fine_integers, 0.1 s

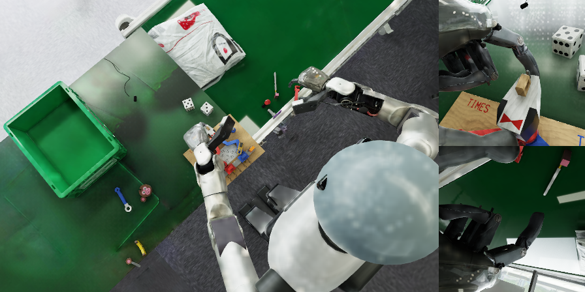R 348 -342 129, 18 17 -97, 98 -1 18, 54, tips 96 90 104, 39 160 136, 15 103 70, -4 109 76, -20 105 68. L 474 17 88, -1 -34 -94, -100 2 1, 55, tips 98 -97 96, 41 -160 135, 15 -102 70, -3 -112 70, -17 -107 70. Camera 246 168 1236, 14 -12 -98, -68 -73 -1
34805,-34185,12865,21960,22021,3937,5402,9558,9003,10434,3948,16009,13631,1486,10346,6989,-357,10897,7627,-1962,10466,6832,47389,1687,8797,20098,-20487,3412,5476,9811,-9727,9646,4136,-16043,13511,1523,-10150,6989,-269,-11189,7015,-1706,-10688,7001

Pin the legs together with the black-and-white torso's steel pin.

34795,-34185,12847,21958,22024,3942,5869,9537,9058,10442,3948,15997,13631,1486,10346,6989,-356,10897,7627,-1962,10466,6832,47373,1696,8376,20098,-20443,3446,1073,9819,-9714,9641,4136,-16052,13510,1522,-10146,7003,-268,-11189,7015,-1706,-10688,7001
